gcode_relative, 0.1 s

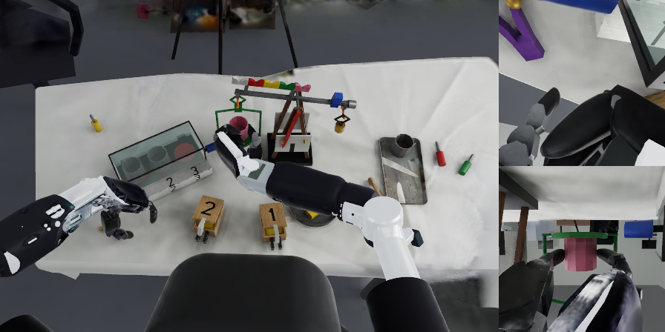R 533 37 82, 94 0 -34, 0 100 0, 39, tips 20 -7 149, 13 55 147, 0 30 93, -13 21 91, -33 33 93. L 317 234 37, -38 -32 -87, 65 -76 0, 43, tips 19 5 149, 29 68 138, 28 31 78, 40 30 74, 52 32 72. Camera 2 2 895, 48 1 -88, 1 -100 0

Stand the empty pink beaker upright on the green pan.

T1 G91 G1 X-0.1 Y0.0 Z-0.4 A0.0 B0.0 C0.0 S45.8
T2 G91 G1 X0.0 Y0.0 Z0.0 A0.0 B0.0 C0.0 S49.6
